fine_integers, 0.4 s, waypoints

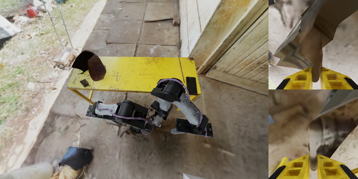R 81 -118 -201, -4 8 -100, 34 94 6, 9. L -69 62 -205, -21 13 -97, 1 -99 -13, 9. Camera -116 -9 707, 42 15 -90, 17 -98 -8
8100,-11764,-20066,-5238,-30426,-1132,886,-6873,6179,-20531,-29953,-338,3147,875

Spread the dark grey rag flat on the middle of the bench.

8049,-11659,-19950,-5256,-30379,-1162,0,-7141,6135,-20323,-29859,-445,3325,0
